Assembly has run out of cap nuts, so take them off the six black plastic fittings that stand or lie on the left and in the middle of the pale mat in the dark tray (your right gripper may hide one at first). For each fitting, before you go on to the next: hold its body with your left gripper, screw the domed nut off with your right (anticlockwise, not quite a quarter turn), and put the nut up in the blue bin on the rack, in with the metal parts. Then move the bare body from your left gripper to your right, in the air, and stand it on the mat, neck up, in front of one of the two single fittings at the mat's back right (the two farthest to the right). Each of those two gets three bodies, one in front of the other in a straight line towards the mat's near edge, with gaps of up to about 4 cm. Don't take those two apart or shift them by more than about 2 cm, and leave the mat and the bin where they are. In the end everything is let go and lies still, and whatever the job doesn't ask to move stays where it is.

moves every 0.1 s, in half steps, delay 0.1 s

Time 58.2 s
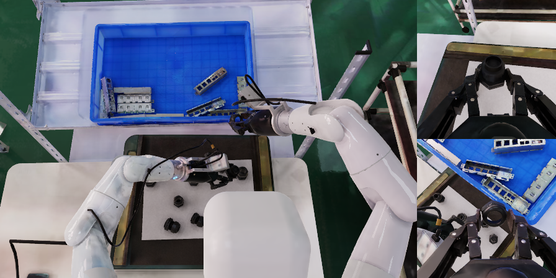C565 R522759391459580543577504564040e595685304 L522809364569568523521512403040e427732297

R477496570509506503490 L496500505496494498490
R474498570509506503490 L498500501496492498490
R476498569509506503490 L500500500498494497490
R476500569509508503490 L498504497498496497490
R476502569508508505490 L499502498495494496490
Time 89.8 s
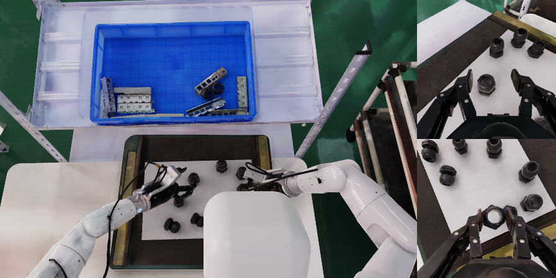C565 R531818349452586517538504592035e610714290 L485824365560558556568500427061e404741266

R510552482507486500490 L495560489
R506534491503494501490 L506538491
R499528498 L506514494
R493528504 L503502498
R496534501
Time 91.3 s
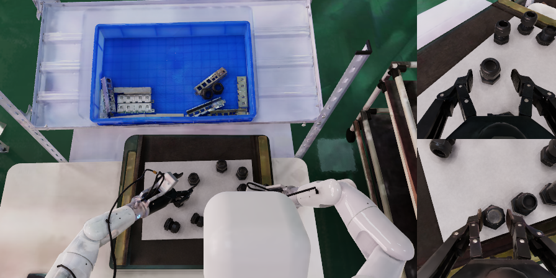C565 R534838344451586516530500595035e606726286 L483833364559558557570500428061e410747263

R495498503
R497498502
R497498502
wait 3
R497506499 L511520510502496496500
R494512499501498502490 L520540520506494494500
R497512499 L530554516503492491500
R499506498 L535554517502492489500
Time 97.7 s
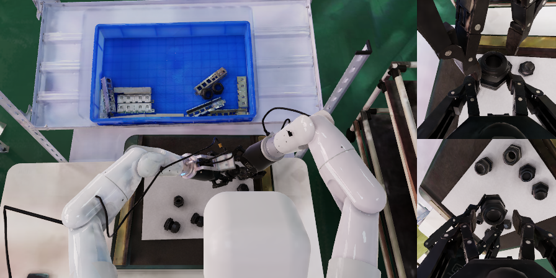C565 R524803362463593506569532435054e584698309 L521810364560577522516515402041e428719304

R498502501500500500460
R500502500500498500460
R500502500500498500462
R500502500500500500462
R500500500500500500462
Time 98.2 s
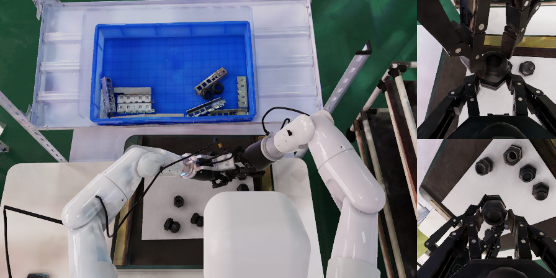C565 R524803363463593506569532435040e583698310 L521810364559577522516515403041e428719304

R500500500517458496490
R500500500533416493490
R502500499538404492490
R502500499538404492490
R502500499538406492490
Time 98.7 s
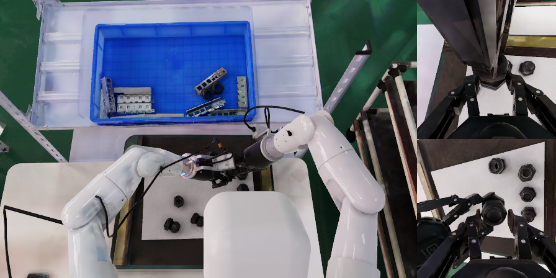C565 R524803363464593507593537495040e583699309 L521810364559577522516515403041e428719304

R502500499538406492490
R502500499539406491490
R502502499539406491490
R504500499521448496490
R504498499503490498490
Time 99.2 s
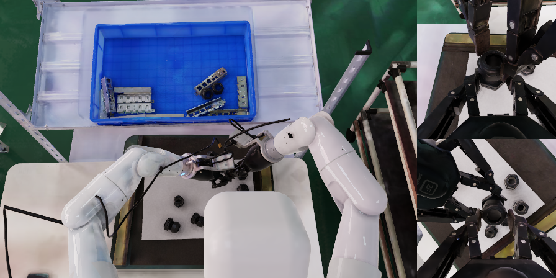C565 R523802364464593509563517576040e585700309 L521810364559578522516515403041e428719304

R509490499 L503498501
R513482498
R509486499
R503494501 L497502502
L497502502
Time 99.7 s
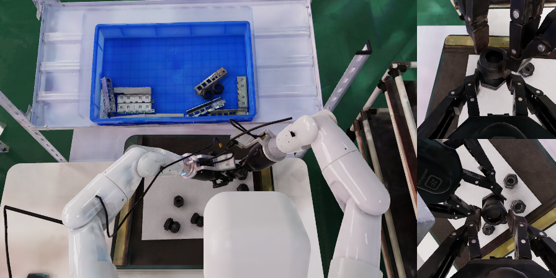C565 R525800364465593509561516578040e586698309 L522809364560577522516515402041e428719304

L496502501
L496502501
L496502501
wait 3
R508480497
R517460496
R515444509505504504490
R504438521510506508490
R498436533513506508490 L504498499
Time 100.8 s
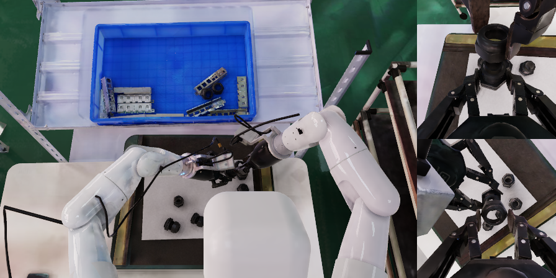C565 R527792364464593511562515577040e589694307 L521810364559577522516515403041e428719304

R492436539514506510490
R490436540517506511490
R492438539515506509490
R493438540515506509490
R491436542515508509490
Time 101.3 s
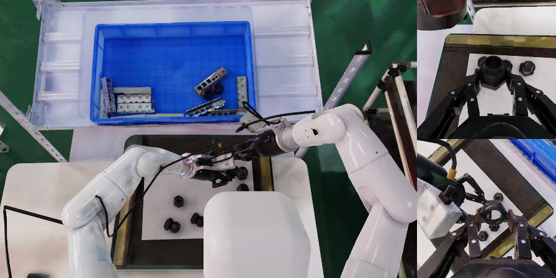C565 R526776373458587524565511576040e597690304 L521809364560577522516515403041e428719304

R491438542515508509490 L500500500499498498490
R488440544517506511490 L500500500496496498490
R481448548517506511490 L500500500496494498490
R476454551515506509490 L499502498496494498490
R466464554513506508490 L499504498498496497490
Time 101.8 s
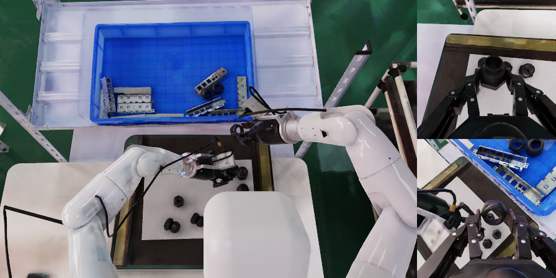C565 R523762383453580538569506573040e600688302 L522809364560577522519513403041e428719304

R458474556513504508490 L494506499496494498490
R452486555512504507490 L497502499496494498490
R452496555509504506490 L498500501498496497490
R450498555509502506490 L497502499496496498490
R451498553509504506490 L497504499496494498490
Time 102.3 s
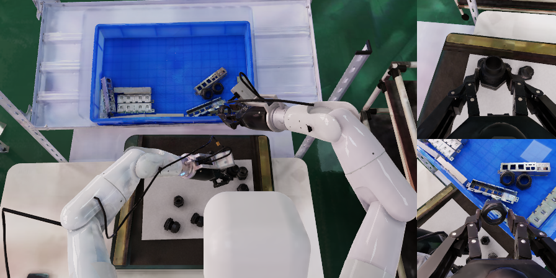C565 R513758397450573547571504570040e594690305 L522809365561576523523510403041e427720303

R450496552509504506490 L497502499496494498490
R450496552509502506490 L497504499498496497490
R450502552509502506490 L497504499496494498490
R450506552509504506490 L497504499496494498490
R452518548509504506490 L497502499499496498490
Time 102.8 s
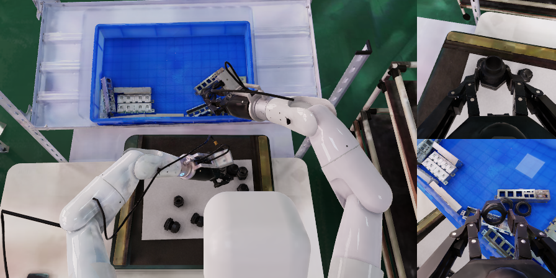C565 R502758411449567554573502568040e583694310 L522809365562575524528507404041e426720303

R453526545509504506490 L494502499496494498490
R460540538509504506490 L496504498496494498490
R463548531509504506490 L497504499496496498490
R471550526506504506490 L497504499496496498490
R474542522505502504490 L497502499496494498490
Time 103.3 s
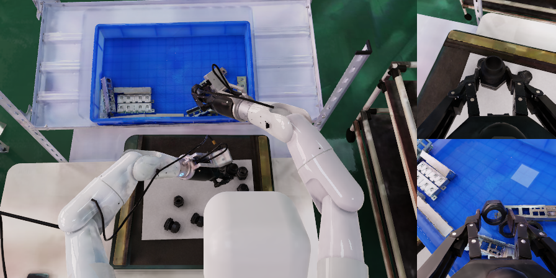C565 R492768421448561560575500566040e573703311 L521809365562574525533504406041e425721302

R483528514 L499502496496494498490
R492524503 L497504499498496497490
R499522496498500501516 L494506499498496497490
R503522493497500499516 L496504501496494498490
R513500484494502499513 L497502499496494498490
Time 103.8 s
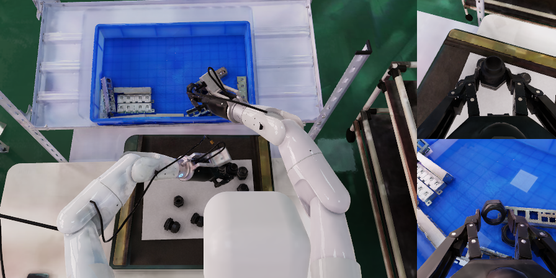C565 R489773424447558562576500565046e569707311 L521809365563573525537500407041e424722301

R517460482494502499500 L499502498498496497490
R531446478495500496500 L497504499496496498490
R536446474493502497500 L497502499496494498490e496496501
R542456465493502497500 L499500498496494498490
R545464459492502495500 L498500501498496497490
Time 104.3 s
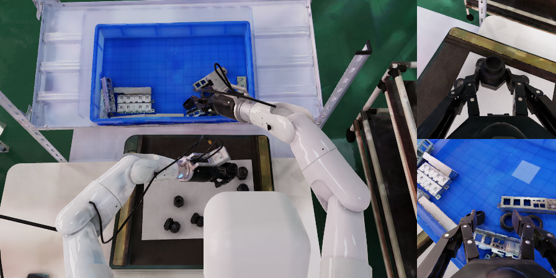C565 R495764417449563558577504564053e578700311 L521810365563573526541496409041e424722301

R550482453491502497500e555458485 L497500502498494497490
R549486451491502497500 L497502502496494498490
R553496449489504498500 L497504499497496499490
R549496451492502498500 L496504498496496498490
R551500450492502498500 L498502497498496497490
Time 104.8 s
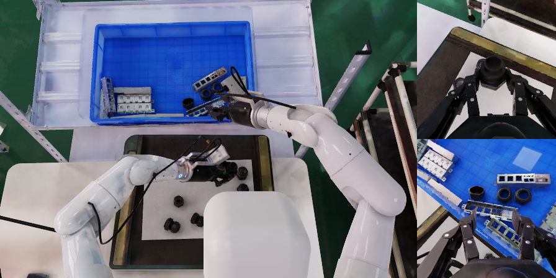C565 R507760404452569554578507562053e591691307 L521809365564572527545493411041e423722300

R550498448490504499500 L496504501496494498490
R547500448489504498500 L497504499496494498490
R544506447489502498500 L497504499496496498490
R539518446486502497500 L496504498496496498490
R534528446483504497500 L497502499496494498490
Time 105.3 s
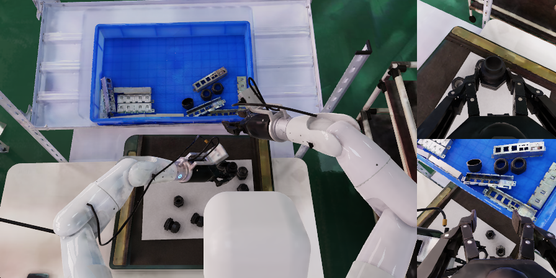C565 R520762390455575548580511559053e601688301 L521809366565571528548490413041e422723300

R522540450482506498500 L499502498498494497490
R513550454482506498500 L497504499499496498490
R505558456481504496500 L493506497496496498490
R499562458481504496500 L496504498496494498490
R495562460482504498500 L497504499496494498490
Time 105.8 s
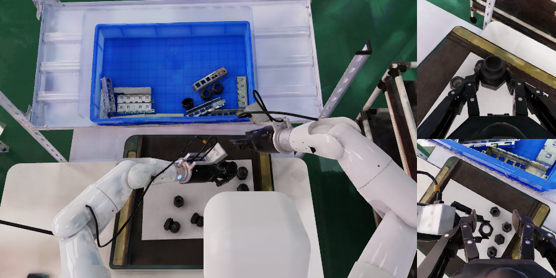C565 R525774378460584536583517552053e602688301 L521809366565570529552486416041e421723299

R498562461481504496500 L497504499497496499490
R498564463481504496500 L497504499
R493560467484504498500e479530511
R495540477490502499500
R492532491
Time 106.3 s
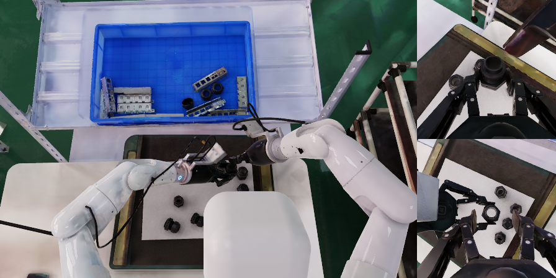C565 R525790369464590524586522546053e597693304 L521809366565570529554484418041e421723299

R488534496497502499500
R487538492
R489526498
R491522501
R491518501
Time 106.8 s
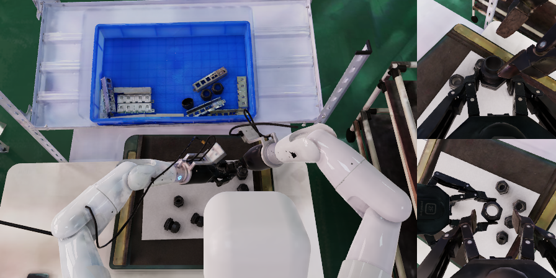C565 R523797368465591523586522545053e595697305 L521810366565570529554484418041e421723299

R491516501
R491514501
R491514501
R492514503
R492514503
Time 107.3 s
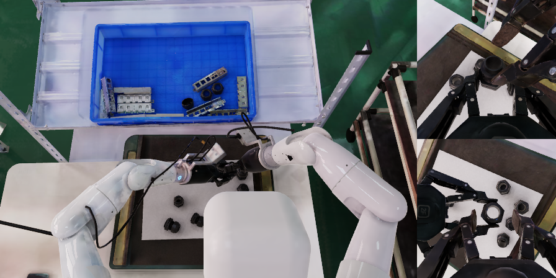C565 R522801368465591523586523545053e594699305 L521810366565570529554484418041e421723299

R494508502
R496502501
R497500502
R497500502
hold
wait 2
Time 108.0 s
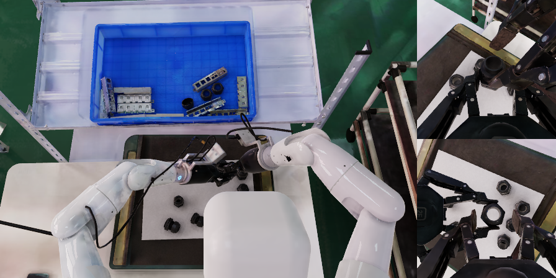C565 R521803368464591523586523545053e593700305 L521810366565570529554484418041e421723299

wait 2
R498504501498498501500
R497506502
R497504499
R496502498
R497502499498500501460
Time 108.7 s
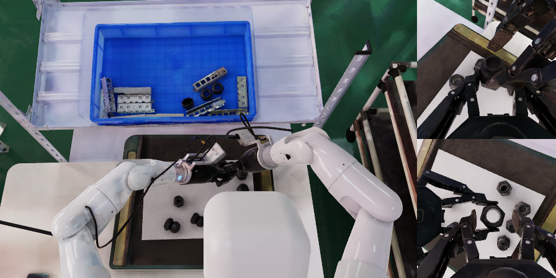C565 R521804368464591522586523546053e592701305 L521810366565570529554484418041e421723299

R497500499498500501460
R499498498500500500460
R502500499499500498465
R502500499500500500465
R502500499500500500465
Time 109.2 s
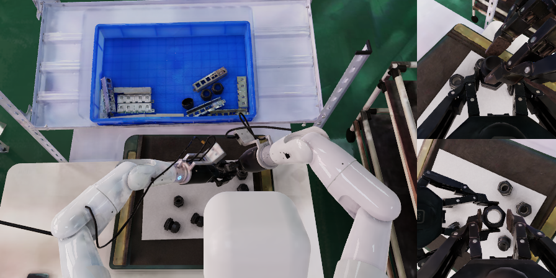C565 R521804368464591522586523546036e592701306 L521810366565570529554484418041e421723299

L499500498500500500522
L497498499500500500522
L487492494500500500519
L475486488500500500506
R503502493502496499490 L460480479
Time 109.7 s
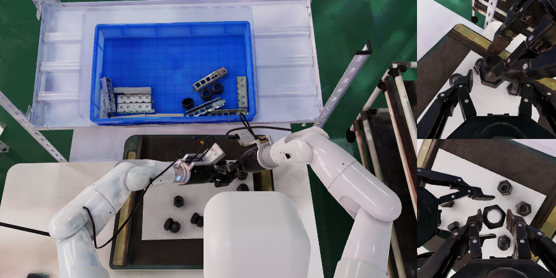C565 R521804368464591522586523546036e593701305 L520808365565570529554484418060e419722298

R505504485503492501490 L446478473499504503500
R509510477506486501490 L440490467499512510500
R511512473506484501490 L443496468501518516500
R511514466507480503490 L449504466501524521500
R514514462508476502490 L452512467501528523500
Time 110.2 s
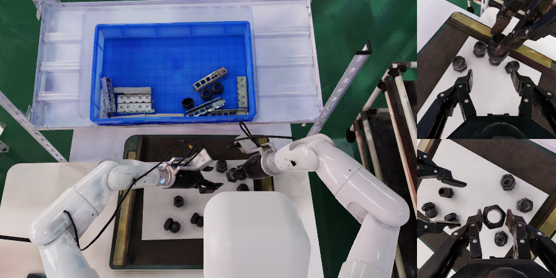C565 R523806363461590521580521557036e598703302 L507806357562575523547489412061e412717296

R518518455508476502490 L455516467501528523500
R515516454509474503490 L458516465500530522500
R516518451509474503490 L455516465501530523500
R516518451508474502490 L456516466499528524500
R517518453508472502490 L456516466501532523500
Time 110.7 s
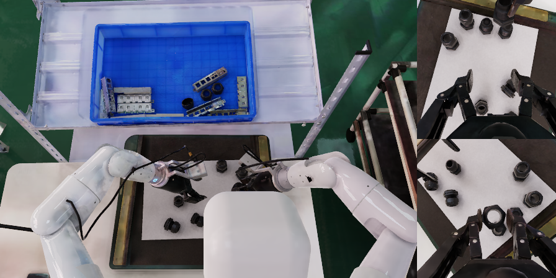C565 R526811351455588517562516577036e608708294 L495810348549587509524496403061e415710300

R515516454509474503490 L456516466501532523500
R517518453509474503490 L456516466500530526500
R516518451508474502490 L456516466502530525500
R515520454507476503490 L456516466501532523500
R514522455508474502490 L455518465499530524500
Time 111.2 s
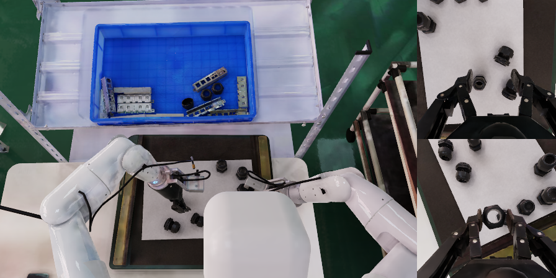C565 R530816338450586512539510592036e614712286 L483815339530595498497499400061e421705305

R517532460508480502490 L456516466501530523500
R513538465507482500490 L458516465501532523500
R509546477506490498490 L455518465500532526500
R504548488506496498490 L458516465501532523500
R503532493 L476510478502518513500
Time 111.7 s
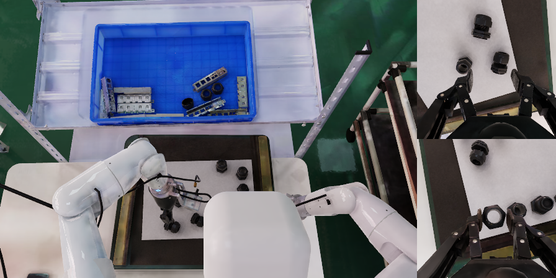C565 R533825330448585510524503597036e617717281 L472820331507600494471496404061e427703308

R501528497 L480514484500512512500
R499530506503502501490 L478522485500514512500
R497532499 L481524482502516511500
R498520501502500499490 L488516486500510507500
R499514503 L497516492
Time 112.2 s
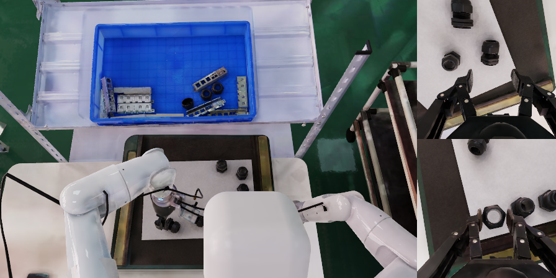C565 R534833329449585511524501597036e616721279 L466824327497600495460494409061e430704309

R499512503502500499490 L499518498500502500500
R498512501 L499518496
R498512501503502501490e499514491 L498516497503500501500
R498512501e499514491 L498518497
R499512498 L499518496
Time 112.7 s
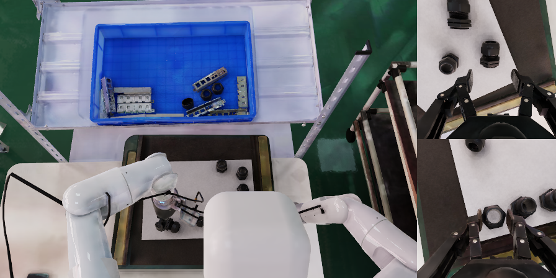C565 R534836329449585513524500597036e615723278 L466827327496600496459495409061e431706309

R501508504 L501516497
R499504503 L499508498
L499504498
R497498502
hold
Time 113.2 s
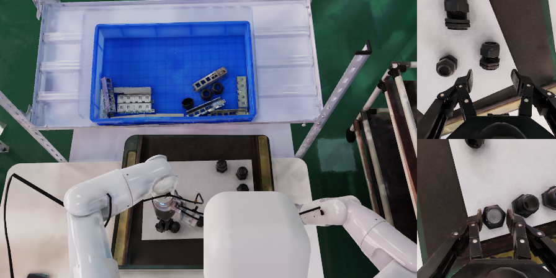C565 R534838329450585513525500597036e614724278 L466829326496600496459495409061e431708309

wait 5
R497506499 L500530500502502499500
R496512498 L497558499
R498512497 L495568492498502501500
R500508500 L497562492498504501500
R501506502 L503542493
R503504501 L501526494
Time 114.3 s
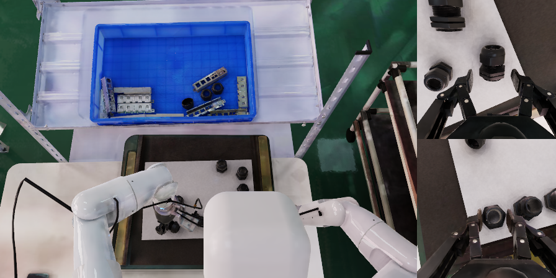C565 R533840329449585513524500597036e614725278 L465842326496600497456495410061e433715307

L502512499
L502506499
R503500501502500499520 L503504501
R503500501502500499520 Le499512496
R503480498497498499517 L503500501500500500460e499512496
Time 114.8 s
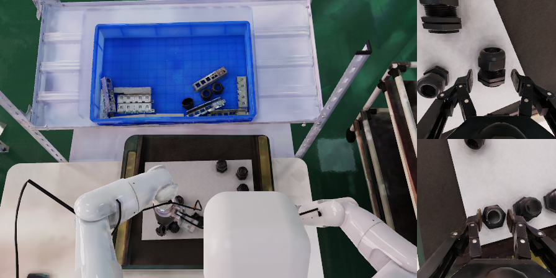C565 R532840329449585514524499597044e614725278 L464845326496600497456495410061e433717307

R503458498496498501505 L501500494500500500460
R498438508497502502500 L499500496500500500460
R498434511495504503500 L501500497500500500460
R492442524489512502500 L500478500498498497460
R487450535482522502500 L500456500497496492460
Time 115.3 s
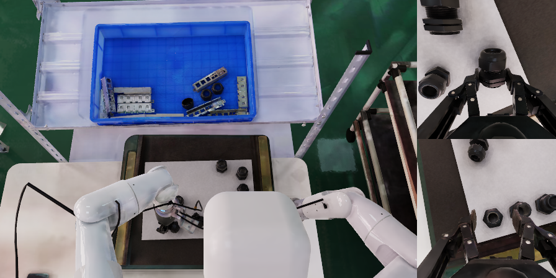C565 R532828330448585510527505596054e615719281 L465845326496600497456495410040e432718306

R478460543481524503500 L500436507499494491490
R477468546479528504500 L501430509498494489490
R477468546479530504500 L515432519501492483490
R479468548479528501500 L524438530500488478490
R477468549479528501500 L537454538502486475490
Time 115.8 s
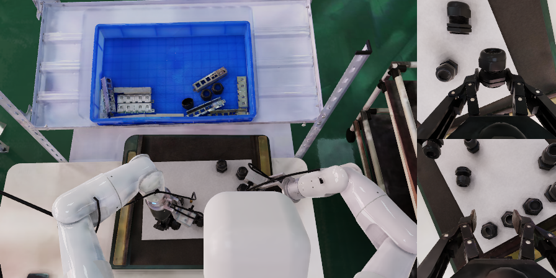C565 R528819342448585508550523583054e608715291 L468830326508599494460498408040e424711305

R476468547478528503500 L546468544503482472490
R479470545478528503500 L553480544503484472490
R477468546478530503500 L552488543501484473490
R479472540481526503500 L555490540501484473490
R481474536483524504500 L553490541501482473490
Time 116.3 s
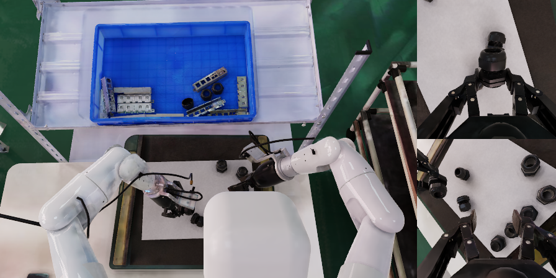C565 R523811354447585505569540560054e596710301 L480823337533594498473508404040e418712302

R489486519463554502500 L555490540502484470490
R494494506446582505500 L553490541502484470490
R501502497443588504500 L552492540501482473490
R504502499442588502500 L555492540501484473490
R504500502442588502500 L558490538500486471490
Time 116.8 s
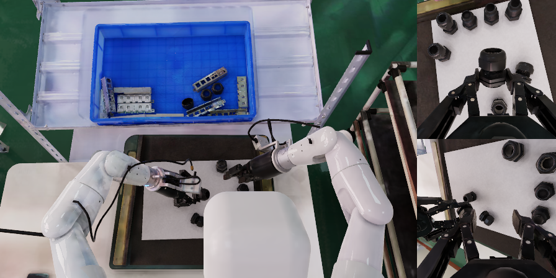C565 R521809356446584503583554487054e591708305 L494820348556583507490515402040e418719299

R501500502441590505500 L558490538500484471490
R500482500468548502500 L560484533500484471490
R501468502494510499500 L555480526499486472490
R501474502 L536486515498490482490
R507478500 L534474501498492482490
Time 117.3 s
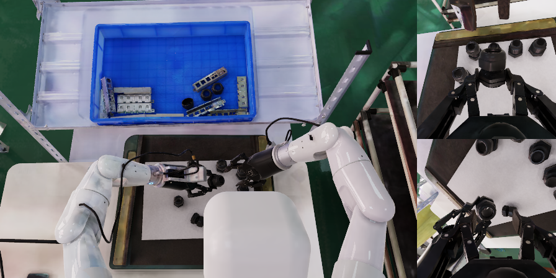C565 R520805356445583502563543435054e591705306 L507817357572567516506517402040e422728296

R508468502 L542456501502490477490
R504464502 L534456501501490480490
R504474499 L523466495499492484490
R504488499 L512480497499496491490
R504496499 L503494498
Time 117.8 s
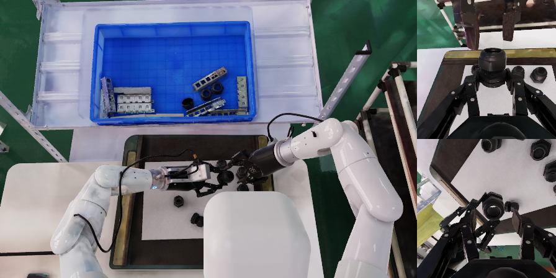C565 R521798356445584502563543435054e593701305 L515808357581555521515515402040e419732292

R503502498
hold
R504502499
R506502501
hold
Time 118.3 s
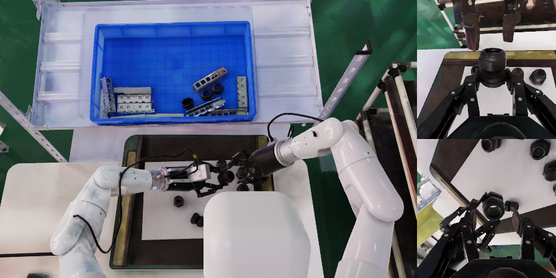C565 R521797356445584502563543435054e593701305 L515807357581555521516515402040e419733291

hold
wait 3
R491510501499498503500
R486518500
R481518493
R483510497
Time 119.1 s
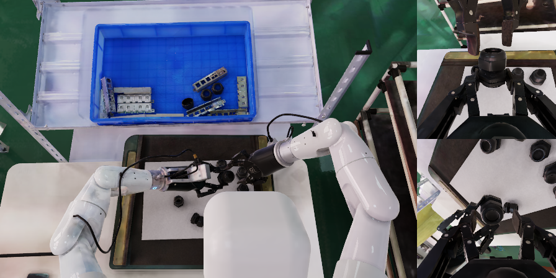C565 R520800356445584502563543436054e591702306 L515807357581555521516515402040e419733291

R487508499499500503500
R492506498
R493504497
R493500497
R493500497
